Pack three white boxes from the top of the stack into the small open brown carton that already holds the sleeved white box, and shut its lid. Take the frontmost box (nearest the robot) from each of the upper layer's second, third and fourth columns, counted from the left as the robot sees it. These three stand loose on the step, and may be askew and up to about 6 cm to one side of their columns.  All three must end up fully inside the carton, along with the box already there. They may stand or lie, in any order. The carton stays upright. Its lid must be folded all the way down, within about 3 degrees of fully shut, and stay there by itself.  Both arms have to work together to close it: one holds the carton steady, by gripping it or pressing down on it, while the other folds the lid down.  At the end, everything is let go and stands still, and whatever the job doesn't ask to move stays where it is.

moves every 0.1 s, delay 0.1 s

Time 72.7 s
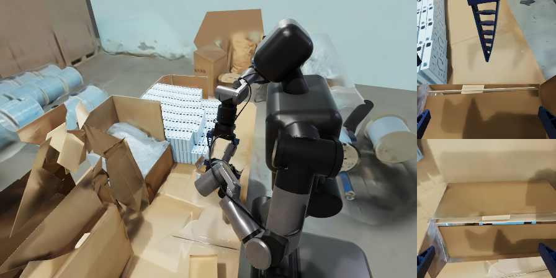C537 R516688469486595473588499452100e569608537 L520685445518553583591522466100e544660336

R498492501 L497494495
R498497500 L499498499
hold
hold
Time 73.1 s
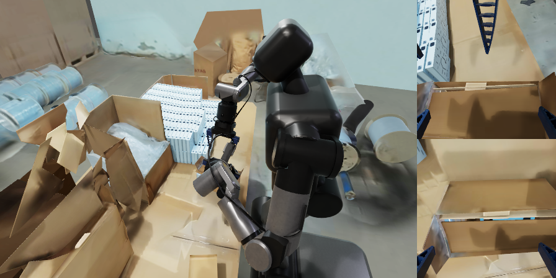C537 R516686469486595473588500452100e569606537 L519683444518553583591522466100e543659335

hold
hold
hold
hold
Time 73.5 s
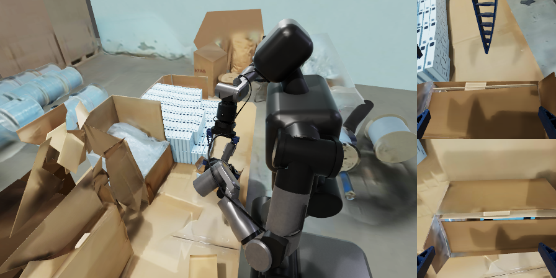C537 R516686469486595473588500452100e569606537 L519684444518553583591522466100e543659335

hold
hold
hold
hold
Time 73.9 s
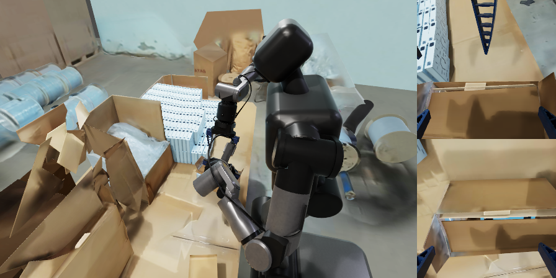C537 R516686469485595473588500452100e569606537 L519683444518553583591522466100e543659335

hold
hold
hold
hold
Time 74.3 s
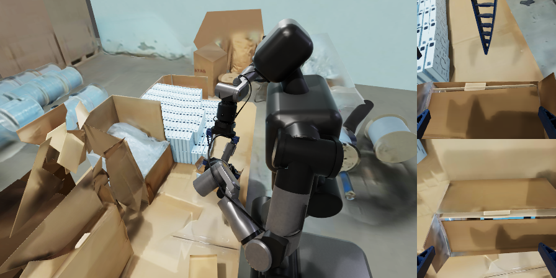C537 R516686469485595473588500452100e569606537 L519683444518553583591522466100e543659335

done
